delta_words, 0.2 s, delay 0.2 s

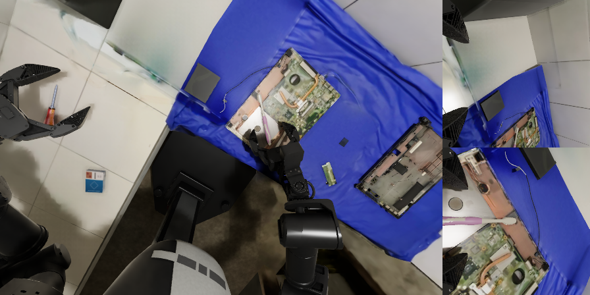R 157 662 -93, -16 78 61, 97 0 26, 92. L -324 470 19, 68 58 45, 55 1 -84, 92. Camera 709, 0 97 -25, 100 0 0

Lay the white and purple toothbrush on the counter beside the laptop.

R right 3 down 17 near 7 tipnear 1
